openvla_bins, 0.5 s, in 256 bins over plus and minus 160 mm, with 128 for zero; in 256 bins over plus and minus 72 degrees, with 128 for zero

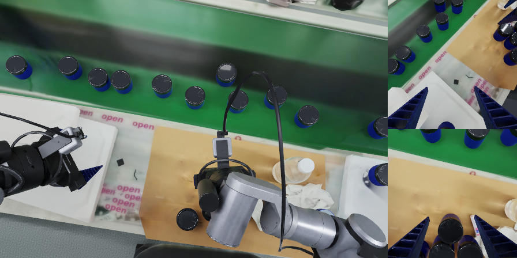R 72 108 916, -3 -18 98, 100 -8 1, 81. L -242 54 833, 55 -15 82, 50 85 -18, 81. Camera 1023, 0 -21 -98

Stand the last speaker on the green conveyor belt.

130 164 123 125 128 128 202 128 128 128 128 128 128 203
